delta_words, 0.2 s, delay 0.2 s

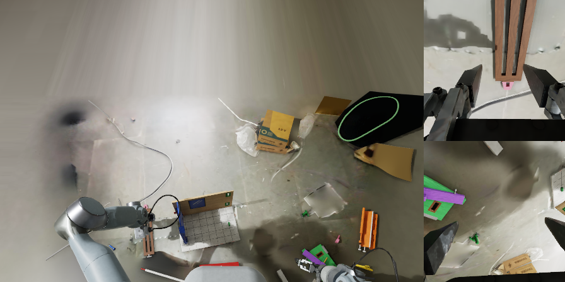R 377 1352 175, -23 89 40, -92 -33 19, 101. L -351 1494 398, -4 97 22, -98 0 -19, 50. Camera 1564, -1 87 50, 100 2 0

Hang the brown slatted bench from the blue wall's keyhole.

R right 0 tipaway 0 L away 13 tipaway 1
